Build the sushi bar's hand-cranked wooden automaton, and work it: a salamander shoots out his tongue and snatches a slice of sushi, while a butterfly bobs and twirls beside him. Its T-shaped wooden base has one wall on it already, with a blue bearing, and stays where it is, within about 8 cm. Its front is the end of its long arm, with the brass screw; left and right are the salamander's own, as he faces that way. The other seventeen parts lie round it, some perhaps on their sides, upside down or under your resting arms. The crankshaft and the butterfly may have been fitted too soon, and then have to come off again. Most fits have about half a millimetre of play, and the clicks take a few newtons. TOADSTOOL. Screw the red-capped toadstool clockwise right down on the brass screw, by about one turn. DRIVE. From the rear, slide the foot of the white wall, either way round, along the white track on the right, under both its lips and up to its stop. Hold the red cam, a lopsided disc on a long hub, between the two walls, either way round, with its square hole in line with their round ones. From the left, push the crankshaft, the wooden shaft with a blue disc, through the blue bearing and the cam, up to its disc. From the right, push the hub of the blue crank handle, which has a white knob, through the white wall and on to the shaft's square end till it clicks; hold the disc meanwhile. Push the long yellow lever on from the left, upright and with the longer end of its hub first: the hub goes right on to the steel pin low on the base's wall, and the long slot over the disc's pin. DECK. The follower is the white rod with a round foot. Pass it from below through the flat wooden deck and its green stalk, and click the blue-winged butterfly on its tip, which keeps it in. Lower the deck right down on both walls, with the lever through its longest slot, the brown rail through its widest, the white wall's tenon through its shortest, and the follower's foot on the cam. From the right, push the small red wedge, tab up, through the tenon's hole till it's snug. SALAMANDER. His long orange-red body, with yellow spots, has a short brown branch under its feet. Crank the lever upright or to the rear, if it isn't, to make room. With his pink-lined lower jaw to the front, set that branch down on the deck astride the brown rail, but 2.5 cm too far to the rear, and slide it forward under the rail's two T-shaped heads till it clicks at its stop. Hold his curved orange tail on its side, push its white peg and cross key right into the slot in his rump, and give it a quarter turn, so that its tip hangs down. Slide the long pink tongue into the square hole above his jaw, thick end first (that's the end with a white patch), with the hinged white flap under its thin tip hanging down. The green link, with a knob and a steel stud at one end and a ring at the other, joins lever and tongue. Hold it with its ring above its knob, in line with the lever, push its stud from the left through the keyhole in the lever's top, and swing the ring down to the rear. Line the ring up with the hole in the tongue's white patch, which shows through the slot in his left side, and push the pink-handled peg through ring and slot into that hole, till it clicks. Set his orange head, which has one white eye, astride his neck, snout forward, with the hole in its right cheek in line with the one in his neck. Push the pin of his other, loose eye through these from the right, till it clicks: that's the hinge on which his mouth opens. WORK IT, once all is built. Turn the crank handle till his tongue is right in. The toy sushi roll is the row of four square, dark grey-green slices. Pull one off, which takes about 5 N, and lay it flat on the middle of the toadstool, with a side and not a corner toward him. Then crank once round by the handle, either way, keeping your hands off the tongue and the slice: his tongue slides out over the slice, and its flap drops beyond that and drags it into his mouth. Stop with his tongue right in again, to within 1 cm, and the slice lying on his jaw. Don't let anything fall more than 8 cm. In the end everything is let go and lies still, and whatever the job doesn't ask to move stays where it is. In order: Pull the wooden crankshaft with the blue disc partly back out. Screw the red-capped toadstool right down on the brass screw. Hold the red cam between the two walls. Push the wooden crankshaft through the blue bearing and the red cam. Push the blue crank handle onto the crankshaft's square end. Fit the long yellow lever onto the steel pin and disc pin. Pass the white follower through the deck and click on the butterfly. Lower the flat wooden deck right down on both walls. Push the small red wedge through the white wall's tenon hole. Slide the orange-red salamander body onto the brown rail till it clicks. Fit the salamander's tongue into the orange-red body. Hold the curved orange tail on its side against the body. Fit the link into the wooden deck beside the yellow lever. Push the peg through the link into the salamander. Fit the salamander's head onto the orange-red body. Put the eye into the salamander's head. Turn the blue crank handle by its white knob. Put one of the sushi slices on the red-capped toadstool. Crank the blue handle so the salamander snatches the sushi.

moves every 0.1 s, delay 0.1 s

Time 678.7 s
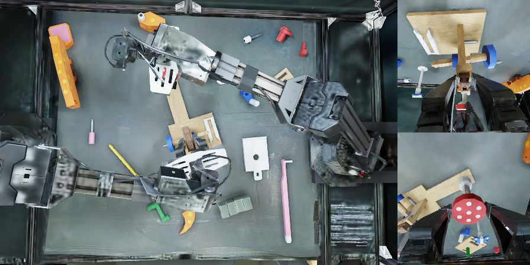C585 R494677296499600500531500595051 L506684255486586548405501470022

R497510499499552500500 L499506502
R497509499499552500500 L499506501
R497510500499539500500 L498507502
R497511500499526499500 L498507502
